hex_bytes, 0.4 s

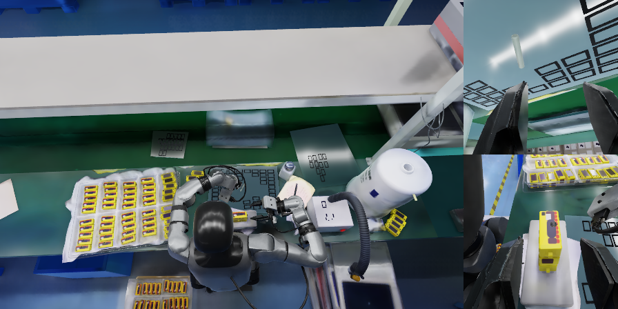R 81 1014 301, -93 37 -6, -6 2 100, 46. L 12 1111 471, 17 91 38, -88 -4 47, 45. Camera 1176, 0 87 49, 100 0 0

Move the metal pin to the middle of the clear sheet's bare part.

8008008008008008006B48027D781F7F680E7FA6FF
